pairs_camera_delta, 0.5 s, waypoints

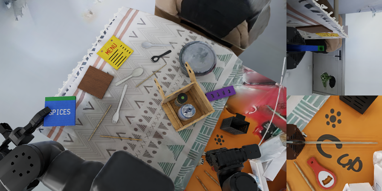R 287 271 959, 0 23 97, 20 95 -23, 4. L -410 67 950, 68 -71 15, -1 -21 -98, 13. Camera 1035, 0 -21 -98

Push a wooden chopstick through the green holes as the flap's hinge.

R: position x=+0 y=-8 z=-29 rotation rx=+0.5 ry=-0.4 rz=-1.5 grip=-4 | L: position x=+6 y=+1 z=-2 rotation rx=-0.8 ry=-0.3 rz=+1.1 grip=-13
